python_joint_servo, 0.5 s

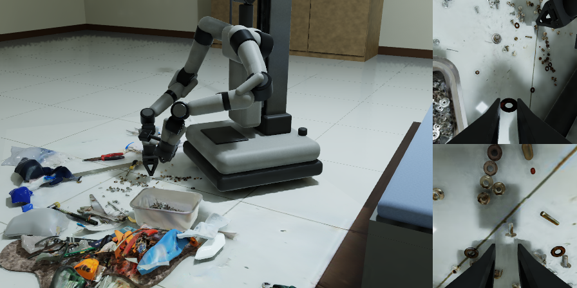R joints -17 19 -41 -73 -85 -43 -59, 441 -74 33, 0 1 -100, 19 98 1, 22. L joints -18 59 -27 -105 37 53 -50, 453 204 203, 1 -61 -79, -64 -61 46, 16. Torso joints 31. Base. Camera 882 1847 879, -34 -87 -34, -93 36 0
right.servo_j([-0.298, 0.338, -0.717, -1.282, -1.486, -0.752, -1.031])
right.gripper.move(0.022)
left.servo_j([-0.314, 1.021, -0.476, -1.836, 0.639, 0.918, -0.868])
left.gripper.move(0.016)
torso.move(0.031)
base.move(0.000, 0.000, 0.000)

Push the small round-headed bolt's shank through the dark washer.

right.servo_j([-0.298, 0.291, -0.707, -1.203, -1.559, -0.764, -0.972])
right.gripper.move(0.023)
left.gripper.move(0.010)
